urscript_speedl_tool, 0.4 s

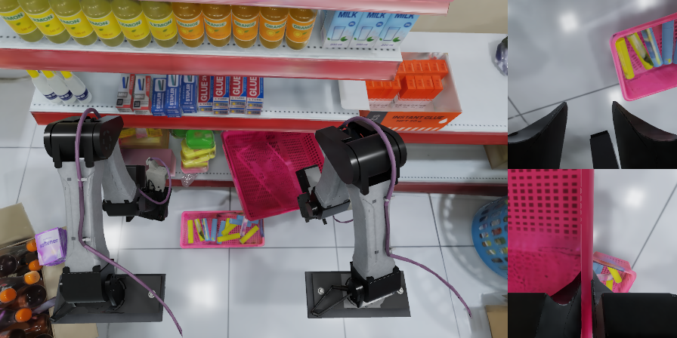R 197 947 236, 20 94 27, 25 22 -94, 5. L -256 1008 229, 19 94 29, 96 -11 -26, 44. Camera 1184, 4 94 35, 100 -4 0

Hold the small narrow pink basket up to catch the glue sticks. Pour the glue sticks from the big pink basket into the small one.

speedl(in_tool([-0.008, -0.067, 0.061, -0.02, 0.33, 0.10]), a=5) # right
rq_move(255) # right
speedl(in_tool([0.005, 0.119, 0.025, 0.15, -0.01, -0.03]), a=5) # left
rq_move(127) # left
